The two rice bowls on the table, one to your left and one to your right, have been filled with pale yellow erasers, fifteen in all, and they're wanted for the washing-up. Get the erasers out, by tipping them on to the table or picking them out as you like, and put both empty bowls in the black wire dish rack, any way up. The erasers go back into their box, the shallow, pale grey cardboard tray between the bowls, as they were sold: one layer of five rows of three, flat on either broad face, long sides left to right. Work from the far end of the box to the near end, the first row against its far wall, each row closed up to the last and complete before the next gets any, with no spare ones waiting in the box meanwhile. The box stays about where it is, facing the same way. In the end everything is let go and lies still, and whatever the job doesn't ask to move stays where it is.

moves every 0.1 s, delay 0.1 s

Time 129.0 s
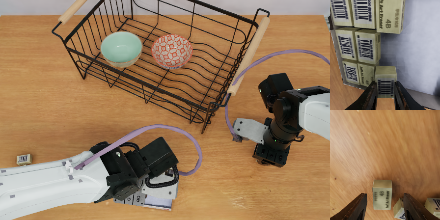C561 R567678317501600500537500593041 L489676301503595530489531405019

R500504497 L499504500
R499502498 L499504500
L499504500
L499504500
L499504500
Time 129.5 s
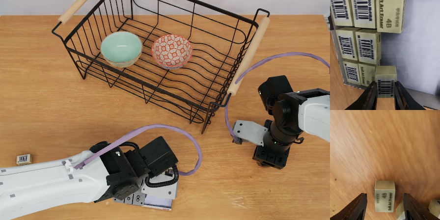C561 R567679317501600499537500593041 L489676301503595530488531406019

L499503499
L499502499
L498501499
L498501499
L498501499
L498501499
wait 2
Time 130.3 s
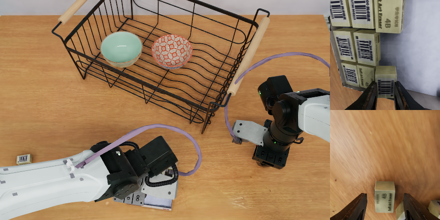C561 R567679317501600499537500593041 L488677301503595530487530406019

hold
hold
hold
R501500500500500500472 L500500500500499500514
R501500500500500500472 L500500500500499500508
R501500500500500500482 L500500500500499500505
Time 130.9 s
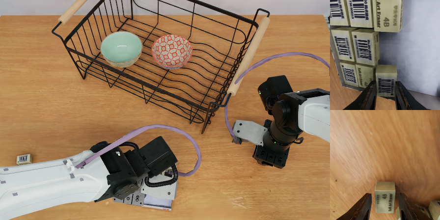C561 R566679317501600499537500593025 L488677301503595530487530405025

R501500500500500500494
R501500500500500500494
R501500500500500500494
R501500500500500500504
L499489499500498499500
L497478499500496499500
R500488499 L482469497499478495500
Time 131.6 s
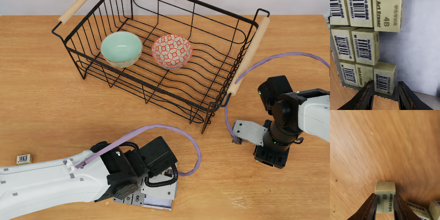C561 R566679317501600499537501593019 L488677301502596529488529405027

R499477499 L469460498500460490500
R485464484501499500500 L457466497500444486500
R470454472503498500500 L449478495499436485500
R450463458505497500500 L443494491497432487500
R440477449505497499500 L441501488495431487500
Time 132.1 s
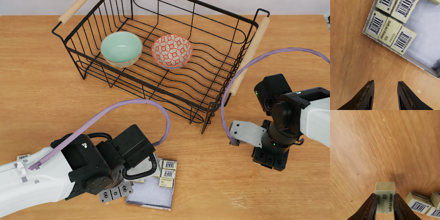C561 R561671312500600502534498594019 L476667301500595530539528412027

R434494453505499498500 L444500489496430486500
R433503462506500496500 L446498489497430485500
R428502483510501496500 L447497489498430485526
R423501501514502497500 L448499488497431485526
R415497519518501499500 L448500487496431485516
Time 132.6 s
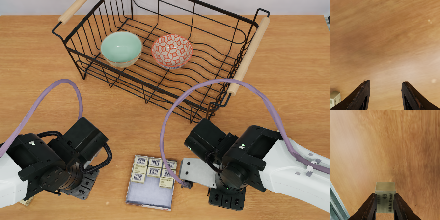C561 R533668292501600506518494598019 L455667298493597524596513474044

R410495527521500502500 L449500487496432485500
R416498527520498502500 L450501486496433485500
R422503525519498502500 L451501486496434485500
R447509521515499501500 L454506486496437485500
R467513518512501501500 L457511486496439485500
